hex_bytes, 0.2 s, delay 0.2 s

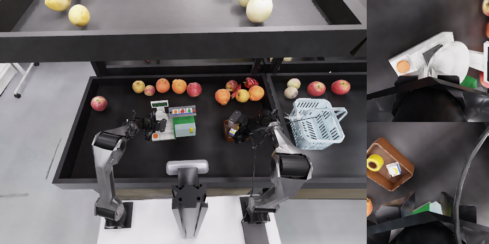R 242 879 488, -27 94 19, -60 -1 -80, 43. L -179 992 611, 17 87 47, 23 -50 83, 15. Camera 1084, -2 84 54, 100 2 0

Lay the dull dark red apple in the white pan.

8008008008008008007D185C7D56D181A7EF771AE9
